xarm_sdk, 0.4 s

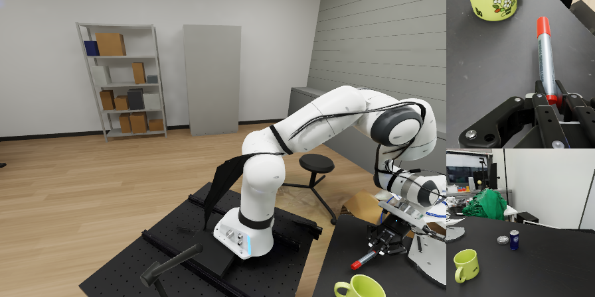R 377 230 41, -37 -66 -65, -87 49 -1, 17. Camera 206 -524 720, -50 76 -42, 84 55 0
arm.set_servo_cartesian([377.0, 230.0, 40.9, -179.3, -49.5, -120.0])
arm.set_gripper_position(166)

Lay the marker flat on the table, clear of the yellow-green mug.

arm.set_servo_cartesian([373.3, 238.6, 14.0, -179.8, -49.9, -119.1])
arm.set_gripper_position(0)
